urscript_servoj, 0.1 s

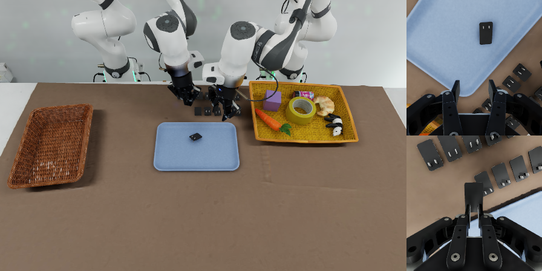R joints 14 -16 32 -147 22 139 -126, 302 -76 81, -1 14 -99, 39 91 12, 15. L joints -15 -3 -33 -128 -7 132 11, 393 46 114, 1 -11 -99, -77 -64 6, 48. Camera 1033 -45 868, -58 3 -81, 2 100 2
servoj([0.2384, -0.2743, 0.5641, -2.5606, 0.3823, 2.4264, -2.2074]) # right
rq_move(212) # right
servoj([-0.2687, -0.0441, -0.5803, -2.2351, -0.1149, 2.3012, 0.1940]) # left
rq_move(116) # left

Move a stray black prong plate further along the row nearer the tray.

servoj([0.2310, -0.2330, 0.5752, -2.5377, 0.3147, 2.4179, -2.2673]) # right
rq_move(255) # right
servoj([-0.2834, 0.1362, -0.6058, -2.0747, -0.0117, 2.2770, 0.0789]) # left
rq_move(117) # left
